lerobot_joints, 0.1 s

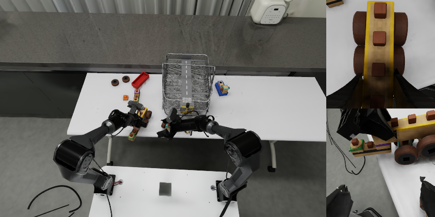R joints 31 101 -48 91 44 -109, 261 30 112, 9 85 -52, 93 -25 -25, 80. L joints -22 87 -44 1 26 -5, 309 165 90, 43 -15 -89, -33 -95 0, 31. Camera -130 -2 938, 52 3 -85, 5 -100 -1
{"right_j1.pos": 30.7, "right_j2.pos": 100.6, "right_j3.pos": -48.4, "right_j4.pos": 91.1, "right_j5.pos": 43.6, "right_j6.pos": -108.6, "right_grip.pos": 80, "left_j1.pos": -22.3, "left_j2.pos": 86.6, "left_j3.pos": -44.4, "left_j4.pos": 1.4, "left_j5.pos": 26.0, "left_j6.pos": -4.9, "left_grip.pos": 31}

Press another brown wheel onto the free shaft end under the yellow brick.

{"right_j1.pos": 30.7, "right_j2.pos": 100.6, "right_j3.pos": -48.4, "right_j4.pos": 91.1, "right_j5.pos": 43.6, "right_j6.pos": -108.6, "right_grip.pos": 80, "left_j1.pos": -22.2, "left_j2.pos": 86.6, "left_j3.pos": -44.5, "left_j4.pos": 1.2, "left_j5.pos": 26.3, "left_j6.pos": -4.2, "left_grip.pos": 17}
